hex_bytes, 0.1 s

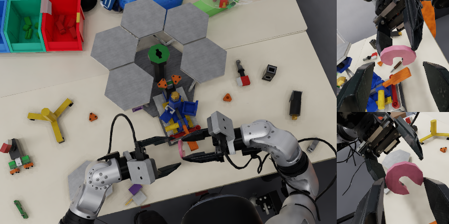R 41 750 158, -96 26 -13, -4 31 95, 43. L 11 752 150, 92 21 34, 23 43 -88, 56. Camera 929, 0 95 31, 100 0 0

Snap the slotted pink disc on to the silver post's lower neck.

800800800800800800FFF800801828800800800526
